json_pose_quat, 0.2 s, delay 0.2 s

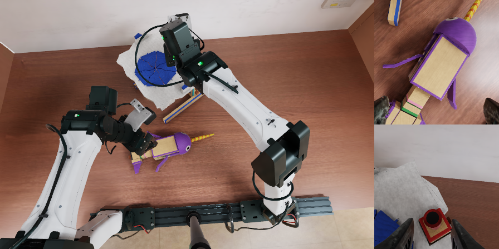R 520 27 265, 83 9 -54, 11 -99 1, 32. L 252 151 166, 9 -47 -88, -68 -68 29, 78. Camera 72 31 786, 32 -2 -95, -7 -100 0
{"right": {"position": [0.520, 0.027, 0.265], "rotation": [0.022, -0.877, -0.052, -0.477], "gripper": 0.032}, "left": {"position": [0.252, 0.151, 0.166], "rotation": [0.208, 0.906, -0.345, 0.131], "gripper": 0.078}}

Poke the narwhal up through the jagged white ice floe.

{"right": {"position": [0.524, 0.025, 0.275], "rotation": [0.020, -0.871, -0.046, -0.489], "gripper": 0.033}, "left": {"position": [0.234, 0.159, 0.130], "rotation": [0.102, 0.791, -0.585, 0.145], "gripper": 0.080}}
